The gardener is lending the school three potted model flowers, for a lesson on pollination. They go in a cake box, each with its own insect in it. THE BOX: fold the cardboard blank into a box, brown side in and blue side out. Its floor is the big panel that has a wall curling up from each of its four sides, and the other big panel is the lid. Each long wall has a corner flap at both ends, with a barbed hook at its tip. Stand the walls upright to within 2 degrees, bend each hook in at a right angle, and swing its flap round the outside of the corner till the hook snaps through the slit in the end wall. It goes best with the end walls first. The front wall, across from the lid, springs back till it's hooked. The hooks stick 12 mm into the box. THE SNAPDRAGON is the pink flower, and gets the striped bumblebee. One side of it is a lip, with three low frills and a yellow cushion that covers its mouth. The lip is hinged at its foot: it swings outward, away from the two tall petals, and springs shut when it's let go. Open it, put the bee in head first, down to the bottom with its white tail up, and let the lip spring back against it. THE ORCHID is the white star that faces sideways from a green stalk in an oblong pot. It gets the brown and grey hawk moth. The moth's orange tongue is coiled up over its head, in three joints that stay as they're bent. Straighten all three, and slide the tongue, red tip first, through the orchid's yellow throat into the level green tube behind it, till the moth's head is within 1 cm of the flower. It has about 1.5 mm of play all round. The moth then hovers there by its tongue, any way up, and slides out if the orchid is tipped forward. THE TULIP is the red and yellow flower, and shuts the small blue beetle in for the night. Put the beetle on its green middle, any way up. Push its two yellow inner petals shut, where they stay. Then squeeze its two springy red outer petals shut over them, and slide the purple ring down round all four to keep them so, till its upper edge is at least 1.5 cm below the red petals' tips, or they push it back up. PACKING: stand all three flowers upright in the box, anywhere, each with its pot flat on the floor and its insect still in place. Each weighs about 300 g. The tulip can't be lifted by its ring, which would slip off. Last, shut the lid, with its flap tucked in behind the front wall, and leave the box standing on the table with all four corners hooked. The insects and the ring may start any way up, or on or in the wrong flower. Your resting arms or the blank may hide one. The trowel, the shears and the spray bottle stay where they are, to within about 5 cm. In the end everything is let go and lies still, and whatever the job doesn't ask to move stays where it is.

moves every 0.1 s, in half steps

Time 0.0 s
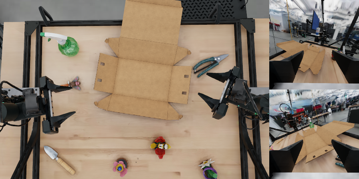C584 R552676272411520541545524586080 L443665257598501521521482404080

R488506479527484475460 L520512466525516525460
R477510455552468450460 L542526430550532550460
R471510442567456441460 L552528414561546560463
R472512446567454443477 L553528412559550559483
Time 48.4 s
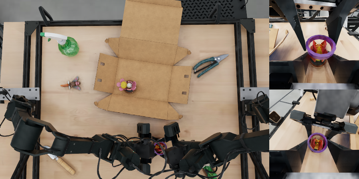C584 R515699212431571490477492597052 L518709212587549499500499400042

L500500500500500500509
L500500500500500500508
hold
hold
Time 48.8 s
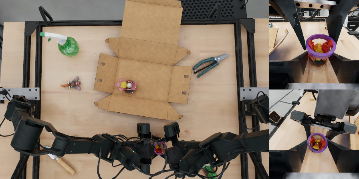C584 R515699212431571490477492597052 L518709212587550499499499400050

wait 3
L482492498
L464480498
L452472498
L450468500
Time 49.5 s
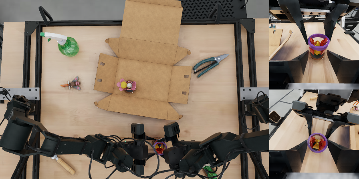C584 R515699212431571490477492597052 L511705212587550499499499400050

L445460502
L443454501
R500508500500506500490 L466470500
R500516500500512502490 L488492501
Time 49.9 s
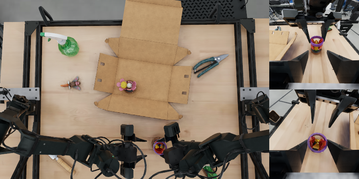C584 R515700212430571492479491597052 L503697212587549499499500400050

R500520502500516502490
R500520504500518502490
R500520500500518502490
R500522500500518502490
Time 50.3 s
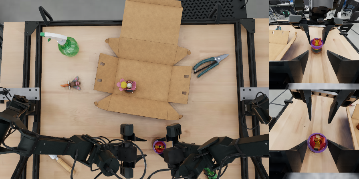C584 R515704213429570501492491599052 L503698212587550499499500400050

R500512500500510500490
R502506500
R502504500
hold
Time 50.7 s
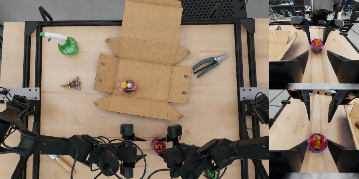C584 R515704212428569503495491599052 L503698212587550499499500400050

hold
R500502500500500500522
R500502500500500500522
R500502500500500500520
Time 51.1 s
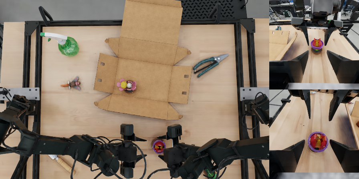C584 R515705212429570503494491599072 L503698212587550499499500400050

hold
hold
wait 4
R500512500491508493500
R502524500481516488500
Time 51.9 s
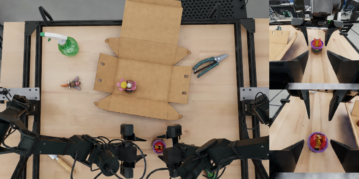C584 R515706213430572503498494600074 L503698212587550499499500400050

R500536500483516490500
R500542498489510495500
R500538500496504498500
R500530500
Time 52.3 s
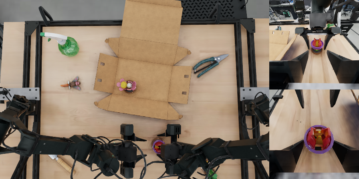C584 R515713212433574502504501600074 L503698212587550499499500400050

R498514500
R500506498
hold
hold
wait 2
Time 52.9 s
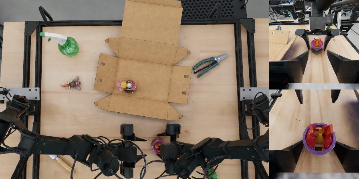C584 R515715212433575502504501600074 L503698212587550499499500400050

R500500500500500500460
R500500500500500500460
R500500500500500500460
R500500500500500500460
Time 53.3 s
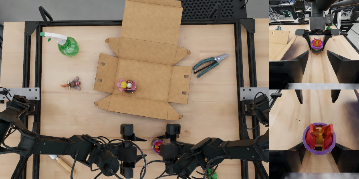C584 R515715212433575502504501600055 L503698212587550499499500400050

R500500500500500500460
R500500500500500500460
hold
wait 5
R500470504 L475484525476476515478
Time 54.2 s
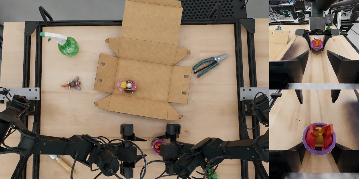C584 R515714213434575502504501600055 L502697213586550500501497400046

R501440510 L448470548454454531478
R496420548500504500490 L432478565443438536487
R490414583500508500490 L428500568443434536500
R488448617502508500490 L430504568446430530500
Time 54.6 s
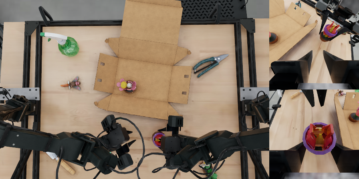C584 R514701224434575505508501600055 L489694225569571513547469417029

R487480629502506500490 L430504568450428528500
R488496638502506500490 L428508564455426527500
R486496637500506502490 L428506562457424525500
R486504635500506502490 L430506562459420523500
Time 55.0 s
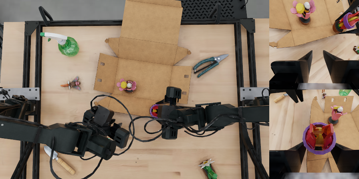C584 R512700251435575508513501599055 L474694238545587521587463466029

R486510633502506502490 L430504564461418522500
R490536606502506500490 L432502563467416520500
R491558575 L432504561469414521500
R494560536 L432504561473414521500
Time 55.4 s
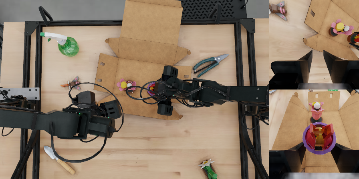C584 R510708270435575510516501599055 L460694251519596521593476529029

R496550514 L433502559476414519500
R498532500 L431502558482412520500
R498522502 L433502559483412522500
R498510500 L435500557487412523500
